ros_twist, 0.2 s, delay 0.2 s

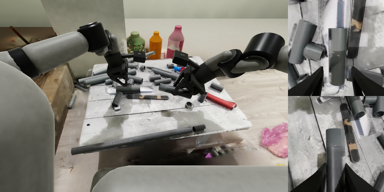R 424 -53 95, 11 65 -75, 98 -18 -1, 25. L 510 135 66, 4 -25 -97, -100 -6 -2, 40. Base. Camera 64 58 440, 69 0 -72, 0 -100 0

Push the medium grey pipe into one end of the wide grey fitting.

right_twist: {linear: {x: 0.000, y: 0.000, z: 0.000}, angular: {x: 0.00, y: 0.00, z: 0.00}}
right_gripper: {position: 0.000}
left_twist: {linear: {x: -0.007, y: 0.000, z: -0.032}, angular: {x: 0.00, y: 0.05, z: -0.02}}
left_gripper: {position: 0.041}
cmd_vel: {linear: {x: 0.000, y: 0.000}, angular: {z: 0.00}}
